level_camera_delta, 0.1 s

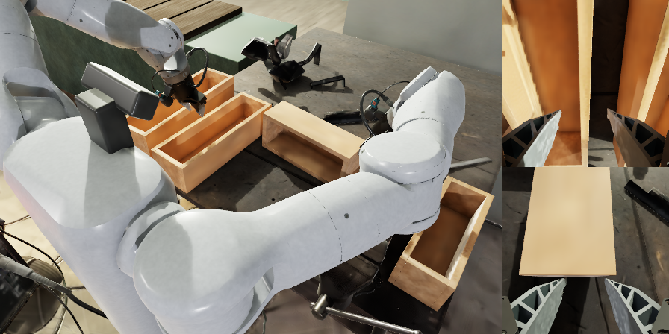R 302 577 685, -21 88 42, 69 -17 70, 40. L -159 570 852, 21 94 27, -78 0 63, 50. Camera 706, 0 68 73, 100 0 0

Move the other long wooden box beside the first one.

R515488497511510501500 L500500500500500500501
